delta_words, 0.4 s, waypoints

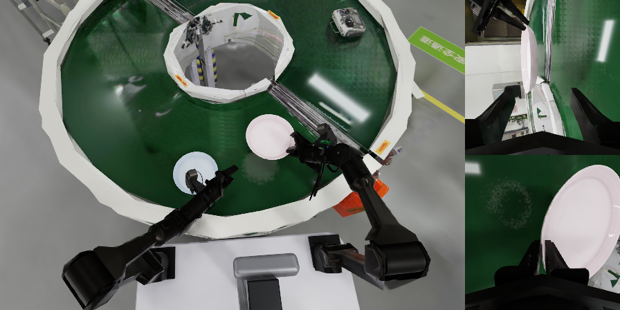R 202 764 327, -42 81 41, -57 -59 57, 5. L 1 751 242, 65 28 70, -19 96 -20, 68. Camera 921, 0 93 38, 100 0 0

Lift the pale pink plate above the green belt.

R tipaway 0 close 5 L right 14 away 14 tipaway 0 close 1
